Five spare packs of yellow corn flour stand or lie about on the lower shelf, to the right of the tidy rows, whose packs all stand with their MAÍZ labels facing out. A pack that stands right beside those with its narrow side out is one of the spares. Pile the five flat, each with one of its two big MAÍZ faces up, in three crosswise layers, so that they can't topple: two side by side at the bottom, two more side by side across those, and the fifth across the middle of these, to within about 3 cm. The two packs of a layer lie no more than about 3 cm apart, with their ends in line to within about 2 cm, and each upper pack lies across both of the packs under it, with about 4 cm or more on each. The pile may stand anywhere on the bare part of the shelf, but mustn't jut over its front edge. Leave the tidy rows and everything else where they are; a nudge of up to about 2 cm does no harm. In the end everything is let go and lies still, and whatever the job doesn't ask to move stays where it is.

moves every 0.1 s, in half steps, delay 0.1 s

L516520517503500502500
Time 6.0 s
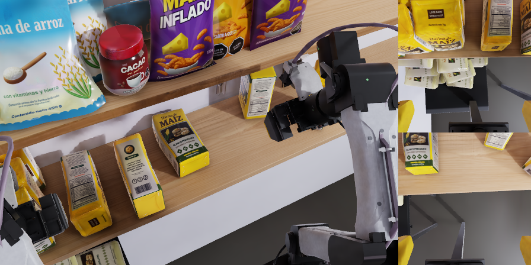C552 R548646378479587545591500542094 L424648321483589543590496543094

L530540532508500502500
L528534524506498501500
L530536520511494502500
L530540532515494507500
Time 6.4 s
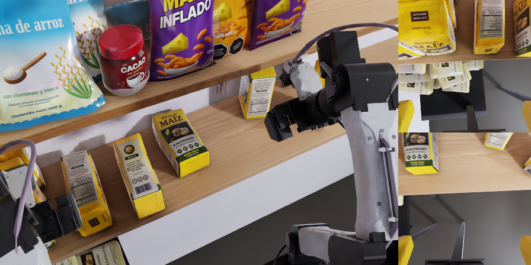C552 R548646378479587545591500542094 L428654325483587547591496540094

L538550534516494505500
L537552532519492504500
L534554532520490505500
L533554530519490507500
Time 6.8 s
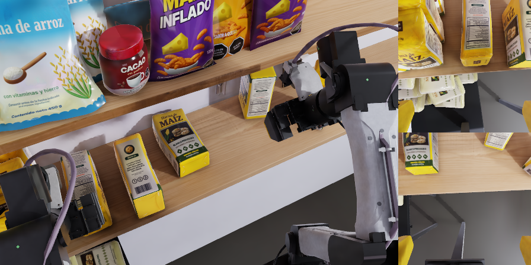C552 R548646378479587545591500542094 L435663333482580557593495537094

L532554531519490507500
L532556531519488507500
L529554529521488508500
L527554528521488508500
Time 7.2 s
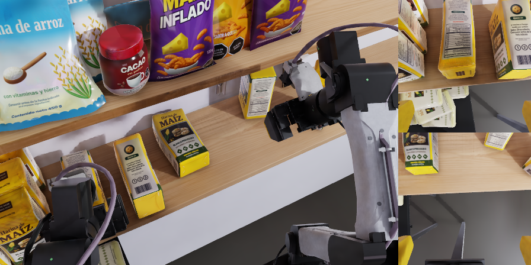C552 R548646378479587545591500542094 L444673340481572566594494534094

L527552528521488508500
L528550527520488510500
L529552525519488511500
L530552523519488511500
